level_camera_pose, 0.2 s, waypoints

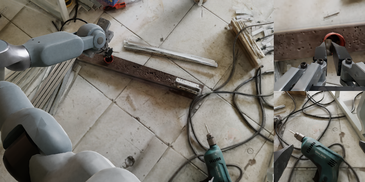R 305 1212 -34, 46 58 67, 81 3 -58, 101. L -132 1355 500, 7 98 16, 91 0 -42, 11. Camera 1441, 0 97 24, 100 0 0
R576803242546558567581503442101 L467839375507598516591500458011

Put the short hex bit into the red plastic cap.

L469839374508598516591500458000
